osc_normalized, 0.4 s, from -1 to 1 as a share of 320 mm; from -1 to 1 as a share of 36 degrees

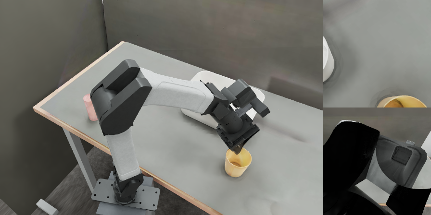R 175 -307 77, 18 -55 -81, -87 -48 13, 40. Camera -315 -168 721, 69 13 -71, 18 -98 0

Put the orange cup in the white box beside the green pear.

[0.001, 0.000, -0.001, 0.000, 0.000, 0.000, -0.09]
